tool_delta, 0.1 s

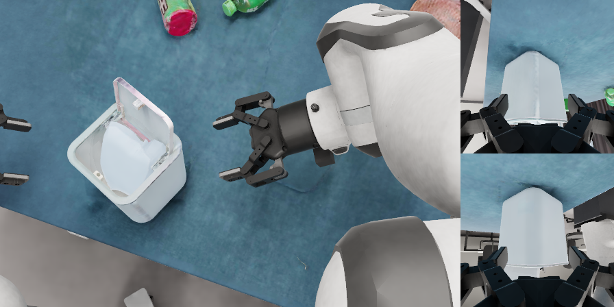R -12 715 279, -89 44 -11, 12 0 -99, 78. L -327 709 272, 77 63 9, -10 -2 100, 78. Camera 860, 0 93 36, 100 0 0

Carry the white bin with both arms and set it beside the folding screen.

R503485488502502500501 L502491501501498497501
